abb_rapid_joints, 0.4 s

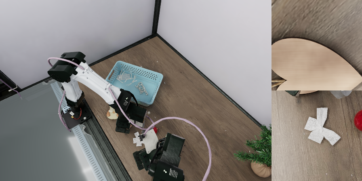R joints 33 60 51 -56 -25 -42, 157 -119 158, 8 56 -83, 99 -16 -2, 94. L joints -56 100 60 -49 0 -11, 165 66 24, 1 0 -100, -71 -71 -1, 91. Camera 29 -214 832, 31 44 -84, 82 -57 0
T_ROB_R: MoveAbsJ [33.2,60.1,51.0,-56.4,-24.6,-42.1], vmax, fine, tool0;
T_ROB_R: g_MoveTo 93.6;
T_ROB_L: MoveAbsJ [-56.0,99.6,59.6,-48.9,-0.2,-10.7], vmax, fine, tool0;
T_ROB_L: g_MoveTo 90.8;

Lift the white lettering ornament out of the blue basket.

T_ROB_R: g_MoveTo 94.0;
T_ROB_L: MoveAbsJ [-49.4,93.0,75.0,-68.7,1.0,13.2], vmax, fine, tool0;
T_ROB_L: g_MoveTo 92.4;
